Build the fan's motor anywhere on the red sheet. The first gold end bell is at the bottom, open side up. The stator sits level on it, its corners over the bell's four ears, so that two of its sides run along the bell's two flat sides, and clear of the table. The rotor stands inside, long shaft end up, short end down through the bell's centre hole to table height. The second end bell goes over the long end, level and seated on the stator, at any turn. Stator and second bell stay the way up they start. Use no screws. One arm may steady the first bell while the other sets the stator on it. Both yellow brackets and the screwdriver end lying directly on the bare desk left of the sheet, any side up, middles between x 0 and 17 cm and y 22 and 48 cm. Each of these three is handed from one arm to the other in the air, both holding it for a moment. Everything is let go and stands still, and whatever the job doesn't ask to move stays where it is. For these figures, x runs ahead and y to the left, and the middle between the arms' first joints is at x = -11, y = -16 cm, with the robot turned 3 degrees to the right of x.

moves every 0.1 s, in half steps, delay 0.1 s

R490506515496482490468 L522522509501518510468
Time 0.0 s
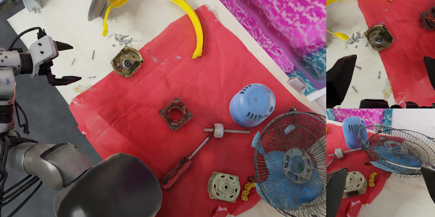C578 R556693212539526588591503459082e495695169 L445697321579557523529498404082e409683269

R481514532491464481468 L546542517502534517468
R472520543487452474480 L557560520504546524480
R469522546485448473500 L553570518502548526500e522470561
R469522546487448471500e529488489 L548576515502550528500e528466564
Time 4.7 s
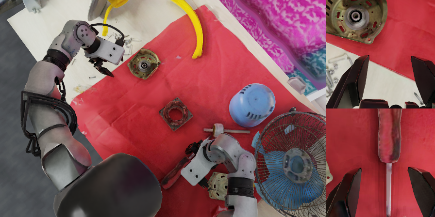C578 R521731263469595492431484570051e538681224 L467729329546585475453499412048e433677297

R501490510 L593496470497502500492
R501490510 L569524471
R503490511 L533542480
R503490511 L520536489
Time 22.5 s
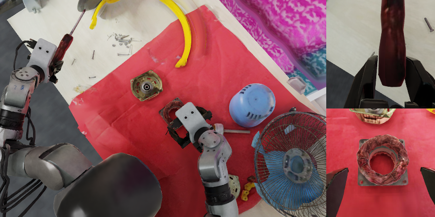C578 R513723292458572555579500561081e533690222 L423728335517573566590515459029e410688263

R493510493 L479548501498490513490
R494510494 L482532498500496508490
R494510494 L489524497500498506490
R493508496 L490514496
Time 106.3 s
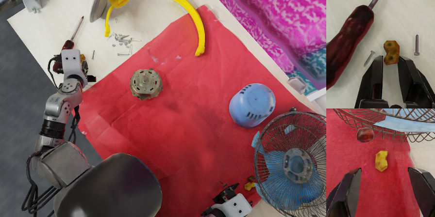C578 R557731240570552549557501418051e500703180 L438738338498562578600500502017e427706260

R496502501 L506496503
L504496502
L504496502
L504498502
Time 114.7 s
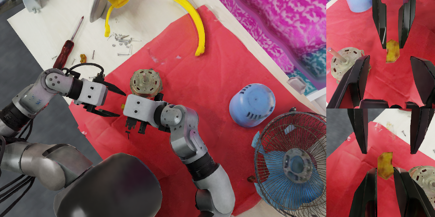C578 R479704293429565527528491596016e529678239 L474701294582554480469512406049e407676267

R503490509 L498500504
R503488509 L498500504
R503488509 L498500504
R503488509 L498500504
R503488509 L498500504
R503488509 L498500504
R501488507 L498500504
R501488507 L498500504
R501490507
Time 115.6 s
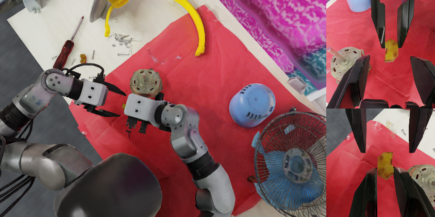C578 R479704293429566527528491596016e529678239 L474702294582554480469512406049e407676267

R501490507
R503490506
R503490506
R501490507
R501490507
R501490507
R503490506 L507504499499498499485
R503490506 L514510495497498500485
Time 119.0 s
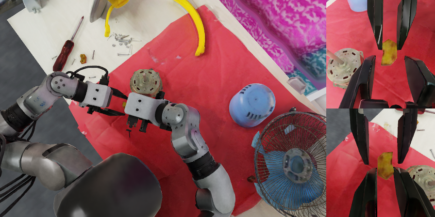C578 R479702294429565528528490595016e529677239 L477703293583553481471511405035e407677268

L500500500499498499465
L500500500500500500479
L500500500500500500484
L500500500500500500484
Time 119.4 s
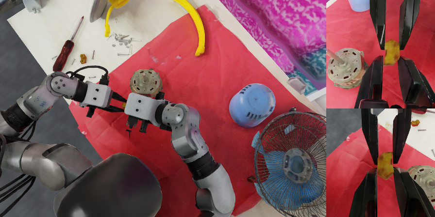C578 R479702294429565527528491596016e529677239 L477703294583553482472511405017e407677268

L500500500500500500484
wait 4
R499500501500500500540
R499500501500500500540
R499500499500500500540
R499500496499498501539
R499500496499498501525
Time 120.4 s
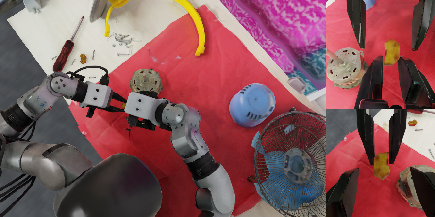C578 R479702295430565529529489595069e529677239 L477704293583553482472511405017e407677268

R499502496497498500512
R497502494
R497502494
R497502494
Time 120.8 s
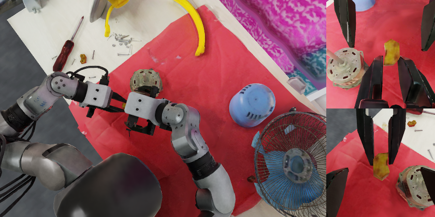C578 R480702295430565529529489595080e529677239 L477704293583553482472511405017e407677268

R497502494
R513486488 L484502507
R530472482 L470506512
R540468478498510504500 L458510523499482501490
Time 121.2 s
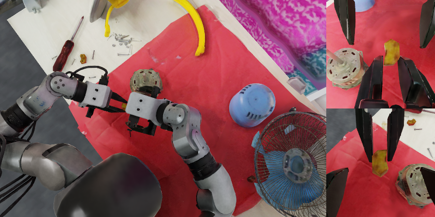C578 R482701294430565530530489595080e530677238 L476704293583552481472510405017e407677267

R536472474498520510500 L455512531497466503490
R532484473498532516500 L455514537494452503490
R532492475497542517500 L458514540496446504490
R530496477497546520500 L457516541494444503490
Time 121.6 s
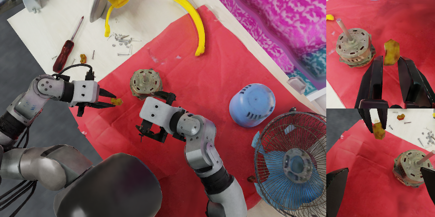C578 R490698290433561542547492588080e535679231 L467707299584554500496507400017e405678259

R530496477498548518500 L454518541494442503490
R530496480498544516500 L455522540493442504490
R527498479498540513500 L455522537493442504490
R523500484498530510500 L458522534493444504490
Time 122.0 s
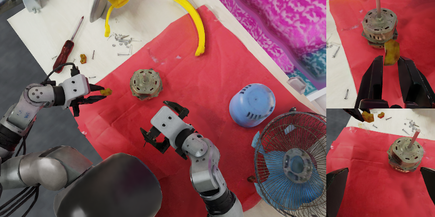C578 R495697288441556558568497573080e535686224 L461710305580555524526504404017e405679252

R516502485497522508500 L457524533493442504490
R507502490497512506500 L457526533491442505490
R499504493 L457528533491442505490
R494506494 L458528531493442504490
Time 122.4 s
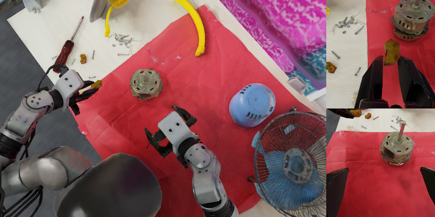C578 R498697286447554566578500563080e534690222 L454714311567557548557501418017e406681248

R493506496 L457528530493442504490
R492506494 L457532527490444504490
R493506496 L458534526490444504490
R494506494 L455536526490442504490
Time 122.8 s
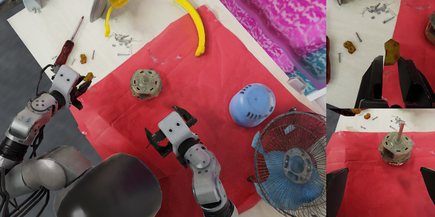C578 R498697286448554566578500562080e533690222 L447719318543560567584499446017e410688248

R493506496 L453540526490442504490
R493506496 L451542524489442505490
R493506496e509494495 L453542523489442505490
R493506496e509492495 L456542520489444505490
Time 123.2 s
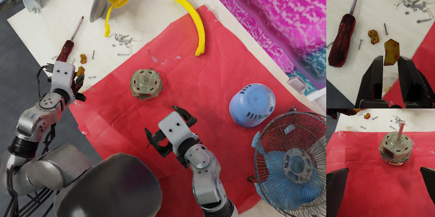C578 R499697286448553567579500562080e534690222 L439724324517563576598499479017e416696250

R490506493497496503500 L457544519489444505490
R489506494497494503500 L464544515490456504490
R492508494 L473546509490466504490
R492508494 L482542504496482504490
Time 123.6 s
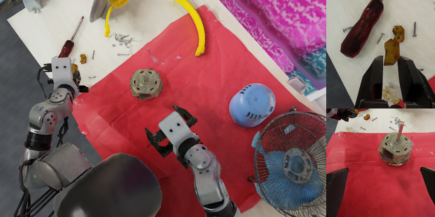C578 R499697286447553567578500562080e535689221 L435730327498567574600498505017e422703253

R492508494 L489536503498492504490
R494508494 L494526500
R494508494 L497520500
R493508496 L499512499
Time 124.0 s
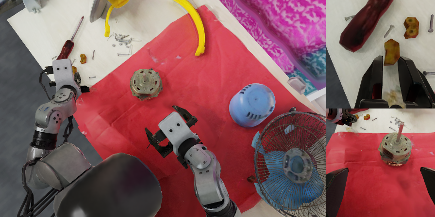C578 R499697286448553567578499562080e535689221 L433737327493568573599499511017e424704253

R492508494 L500506500
R492508494
R492508494
R492508494
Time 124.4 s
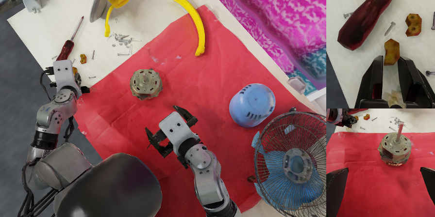C578 R499697286448553567578500562080e535689221 L433738327492568572599500511017e424704253

R492508494
R492508494
R492508494
R493506496
R496504496
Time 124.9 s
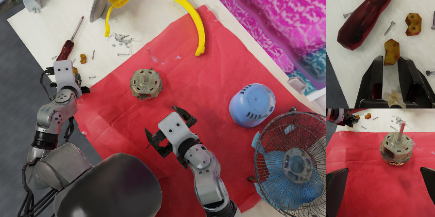C578 R498697286447554565578500563080e535689221 L433738327492568573599500511017e424704253

hold
hold
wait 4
L499500499500500500530
L499500499500500500530
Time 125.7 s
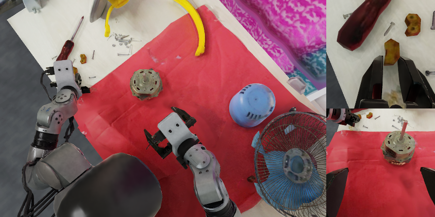C578 R498698285446554565577501563080e535689221 L433737327492568573599500510019e424704253

L500500500500500500524
L501500501500500500506
hold
hold
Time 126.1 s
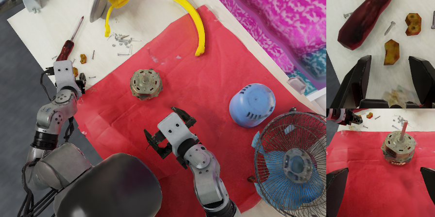C578 R498698285446554565577501563080e535689221 L433737327492568573599500510045e424704253

hold
L502476490
L503452477
L503430477
L503426483
L502434490
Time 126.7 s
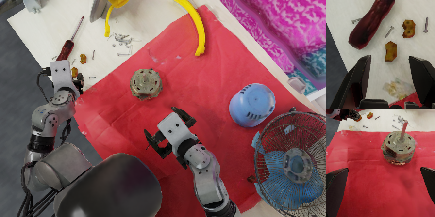C578 R498698285446554565577501563080e535689221 L433730324491568573599501511045e423703252

L503446494
L502470496
L501486499
L501496499
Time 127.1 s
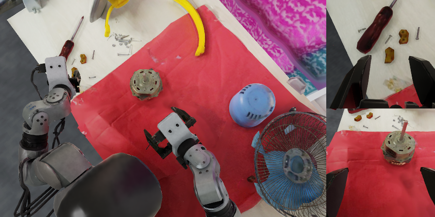C578 R498698285446554565577501563080e535689221 L433722323491568573599501511045e421702255

hold
hold
hold
hold
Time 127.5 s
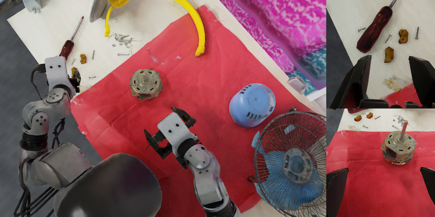C578 R498698285446554565577501563080e535689221 L433721323492568573599501511045e421702255

hold
hold
hold
hold
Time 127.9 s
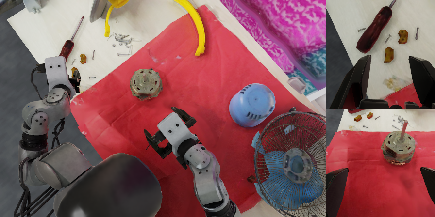C578 R498698285446554565577501563080e535689221 L433721323492568573599501511045e421702255

hold
hold
hold
hold
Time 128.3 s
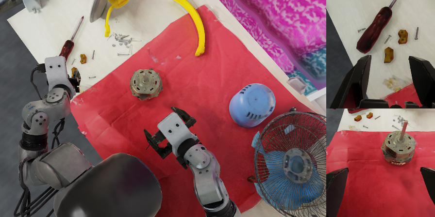C578 R498698285446554565577501563080e535689221 L433721323492568573599501511045e421702255

done
